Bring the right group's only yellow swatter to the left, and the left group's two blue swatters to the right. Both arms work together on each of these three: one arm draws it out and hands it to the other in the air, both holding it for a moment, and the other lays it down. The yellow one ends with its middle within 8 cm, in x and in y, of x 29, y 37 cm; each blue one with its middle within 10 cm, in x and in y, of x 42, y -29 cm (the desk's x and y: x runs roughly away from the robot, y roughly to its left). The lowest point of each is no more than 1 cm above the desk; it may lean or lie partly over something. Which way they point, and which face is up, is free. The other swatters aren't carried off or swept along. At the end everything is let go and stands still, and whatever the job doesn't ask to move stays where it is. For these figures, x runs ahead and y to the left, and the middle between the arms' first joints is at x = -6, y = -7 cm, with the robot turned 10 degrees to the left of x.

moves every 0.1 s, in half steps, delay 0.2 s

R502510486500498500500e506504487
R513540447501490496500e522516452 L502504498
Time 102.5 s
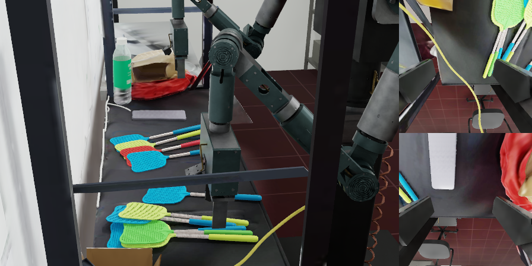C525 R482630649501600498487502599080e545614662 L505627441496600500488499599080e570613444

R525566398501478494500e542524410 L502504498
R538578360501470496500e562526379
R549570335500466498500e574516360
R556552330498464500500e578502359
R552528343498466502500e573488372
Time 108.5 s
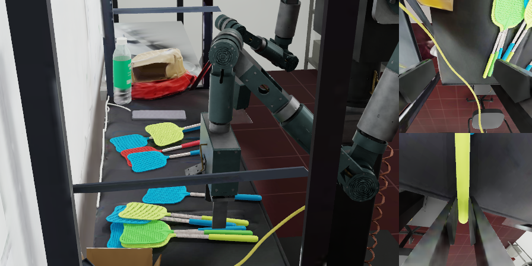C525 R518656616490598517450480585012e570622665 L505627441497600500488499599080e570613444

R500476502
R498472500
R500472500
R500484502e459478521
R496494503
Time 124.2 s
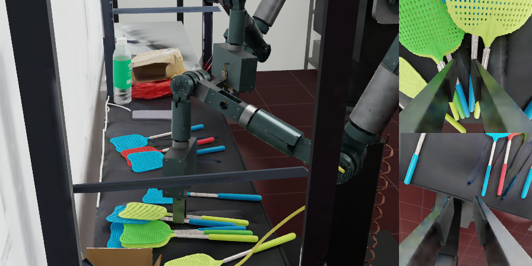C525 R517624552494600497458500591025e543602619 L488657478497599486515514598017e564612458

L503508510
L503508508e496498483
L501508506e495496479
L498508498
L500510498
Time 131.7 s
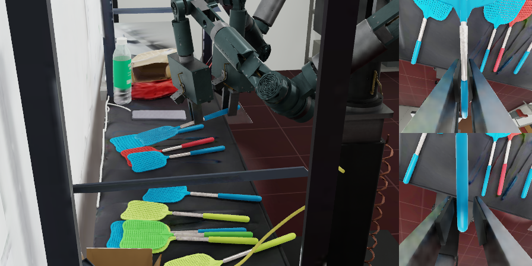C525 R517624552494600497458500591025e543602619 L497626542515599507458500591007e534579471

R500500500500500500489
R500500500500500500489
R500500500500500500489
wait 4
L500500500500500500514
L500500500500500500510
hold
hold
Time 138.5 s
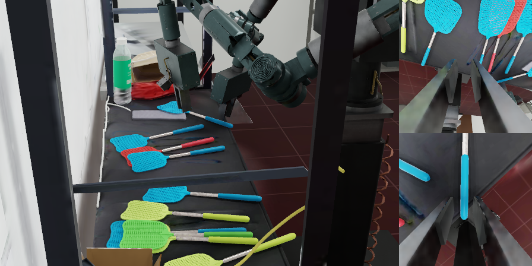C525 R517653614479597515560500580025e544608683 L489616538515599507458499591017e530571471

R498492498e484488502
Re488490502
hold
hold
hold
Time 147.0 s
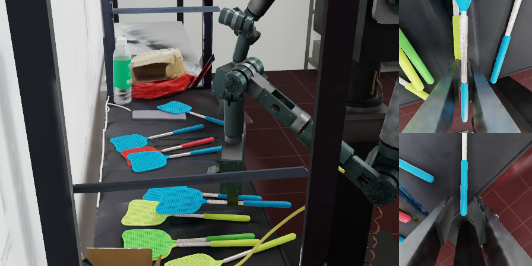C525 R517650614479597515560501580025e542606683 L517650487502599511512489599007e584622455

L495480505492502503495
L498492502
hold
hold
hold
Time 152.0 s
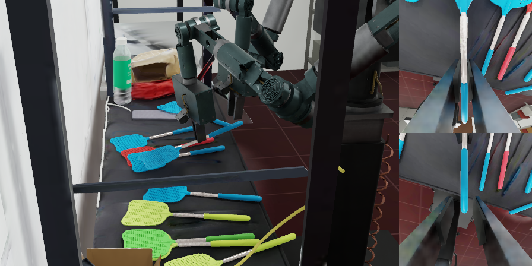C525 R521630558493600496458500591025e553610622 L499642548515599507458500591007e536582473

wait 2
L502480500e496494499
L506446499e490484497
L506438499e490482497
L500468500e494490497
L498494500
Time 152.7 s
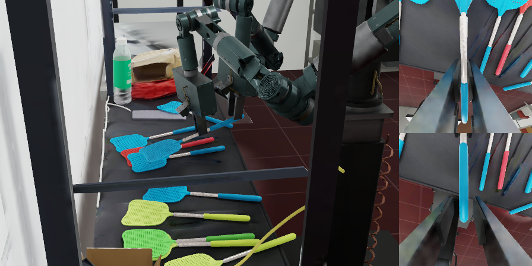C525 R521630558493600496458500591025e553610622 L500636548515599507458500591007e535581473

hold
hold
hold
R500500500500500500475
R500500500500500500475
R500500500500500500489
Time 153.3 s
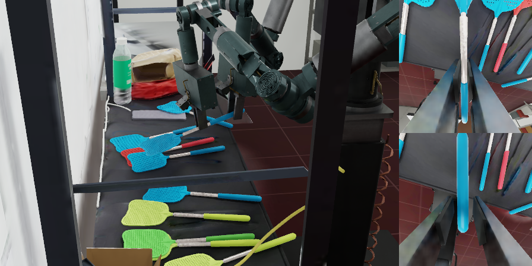C525 R521630558493600496458500591018e553610622 L500633548515599507458500591007e534579473

R500500500500500500489
R500500500500500500489
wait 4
L500500500500500500514
L500500500500500500510
hold
hold
hold
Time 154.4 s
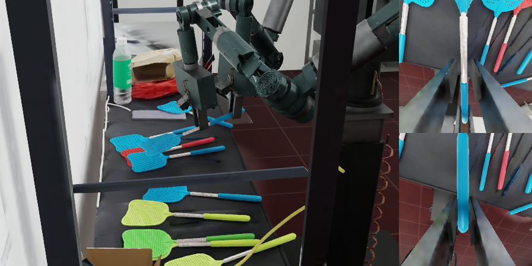C525 R521630558493600496458500591012e553610622 L500633548515599507458500591017e534579473

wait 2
L500488500
L500476500
L492474497
L485478494e503500510
L481478492e503500510
L490486497
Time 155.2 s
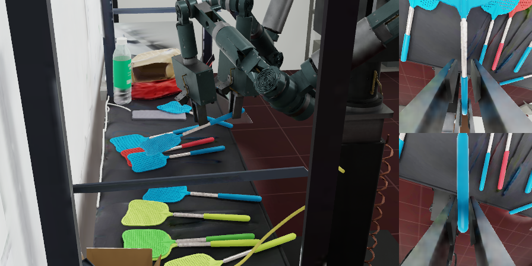C525 R521630558493600496458500591012e553610622 L498628547515599507458500591017e533577473

L487488494
L481486492
L477484491
L477486489
L487492494
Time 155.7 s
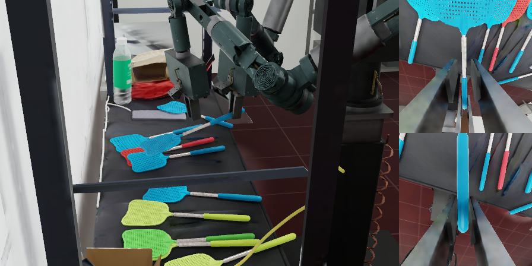C525 R521630558493600496458500591012e553610622 L494624545515599507458500591017e533576474

L496496499
hold
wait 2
R498504504500504500490e504502502
R494516517500520502490e513512512
R487530537499542504490e527522524
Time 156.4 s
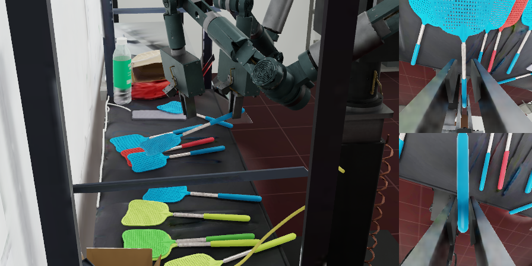C525 R521630558493600496458500591012e554610623 L492623544515599507458500591017e532574475

R483544558501558504490e542532534
R485554575501568506490e553536541
R487558589503576508490e560538548
R491558600505578511490e564534548
R495552602504574513490e566530549
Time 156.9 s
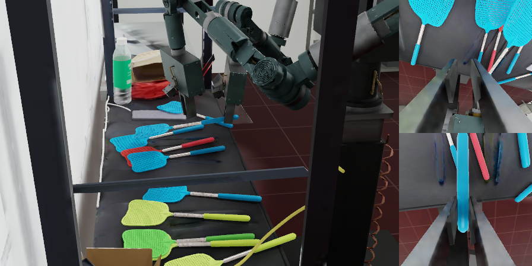C525 R517641575487599503514499599012e565617631 L492623545515599507458500591017e532574475

R501546601504568513490e565524546
R505536591506558513490e556518539
R505526571505542511490e542512532
R505514543503524506490e526506519
R504506519502510502490e509502507
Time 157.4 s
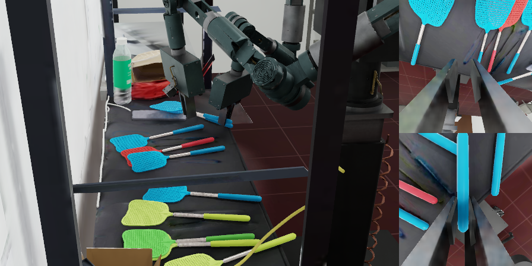C525 R516652598481597516567501575012e578623641 L492623545515599507458500591017e532574475

hold
hold
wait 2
R498512498
R498524498
R502520500
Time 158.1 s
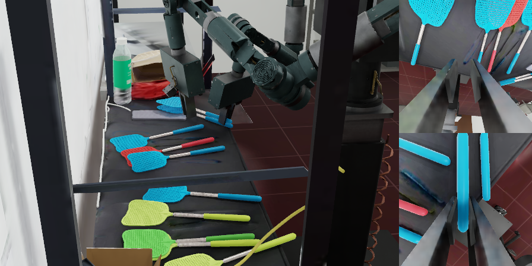C525 R516653601480596518570501572012e581624643 L492623545515599507458500591017e532574475

R502516500e490502519
R500518500e487502523
R498514504
R500510502
R500504500500498500514
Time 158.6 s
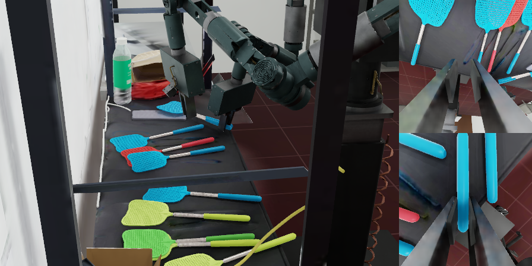C525 R516658601480596518570501571012e581624646 L492623545515599507458500591017e532574475

R500502500500498500513
R500500500500500500505
hold
hold
hold
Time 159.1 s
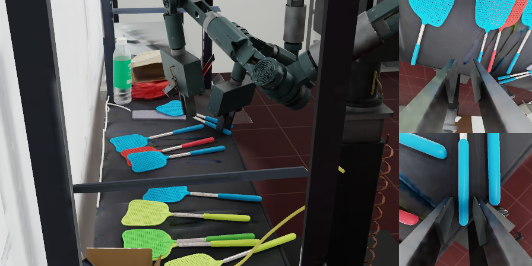C525 R516658601480596518570501571025e580624647 L492623545515599507458500591017e532574475

R500492500
R500482500
R500476500e473498505
R500472500e469496506
R496470501
R498472500
R498482500
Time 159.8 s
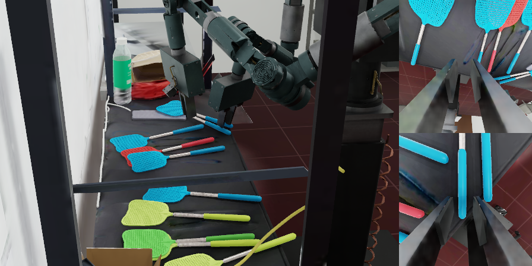C525 R517654601481596518570501571025e577624647 L492623545515599507458500591017e532574475

R498480498e473496503
R500474498e467494504
R498470502
R498470500
R498480498
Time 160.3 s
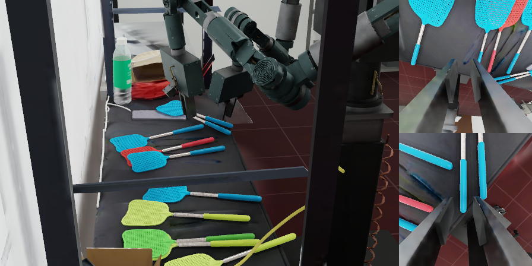C525 R517647601481596518570501571025e571623647 L492623545515599507458500591017e532574475

R498492498
Re487498506
Re489498509
hold
hold
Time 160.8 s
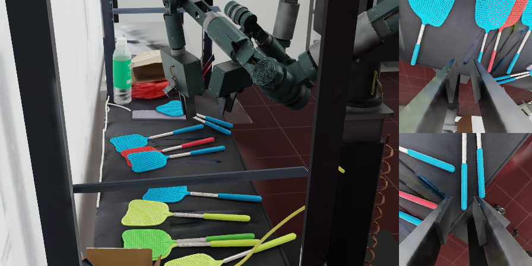C525 R516644601480596517570501572025e569622646 L492623545515599507458500591017e532574475

hold
hold
hold
hold
hold
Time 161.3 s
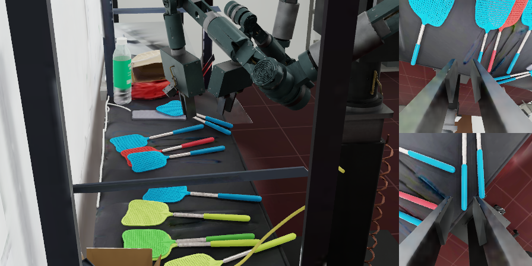C525 R516644601480596518570501572025e568622647 L492623545515599507458500591017e532574475

hold
hold
hold
hold
hold
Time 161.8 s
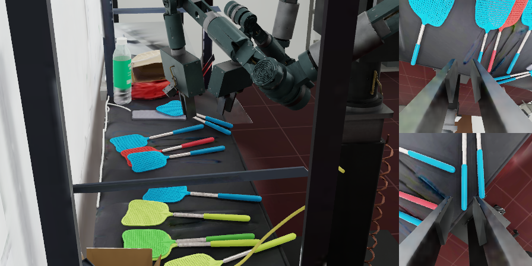C525 R516644601480596518570501572025e568622647 L492623545515599507458500591017e532574475

hold
hold
hold
hold
hold
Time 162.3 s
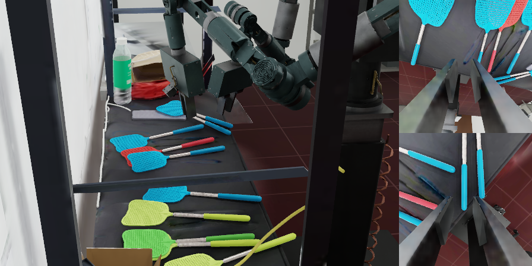C525 R516644601480596518570501572025e568622647 L492623545515599507458500591017e532574475

done
